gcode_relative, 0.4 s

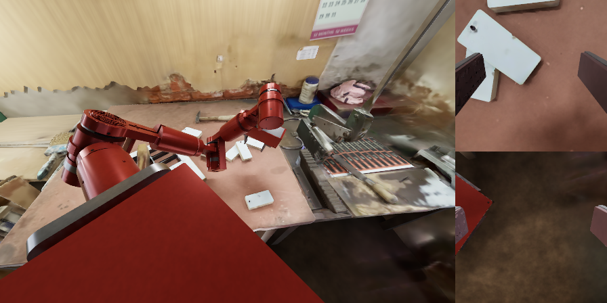R 369 -404 144, 22 4 -97, 61 -79 10, 94. L 495 284 108, 27 22 -94, 29 -95 -14, 73. Base. Head 46 47. Camera 95 42 559, 48 48 -74, 71 -70 1

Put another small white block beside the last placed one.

T2 G91 G1 X1.6 Y9.2 Z2.8 A0.4 B-1.1 C12.4 S73.8
M100 (head) 0.1 0.2
